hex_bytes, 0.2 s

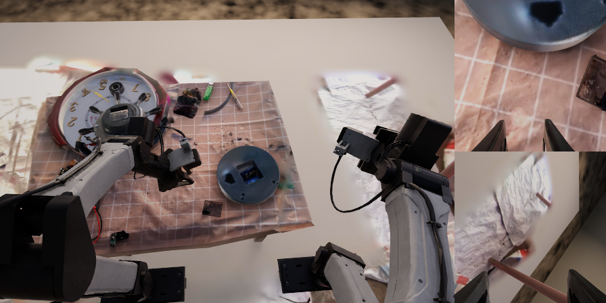R 360 528 298, 29 67 68, 25 -74 63, 58. L -126 642 262, 57 82 8, 30 -11 -95, 29. Camera 702, -2 88 47, 100 2 0

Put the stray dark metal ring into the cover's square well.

80080080080080080068B7F16FE7DA8C46D66F6BC9
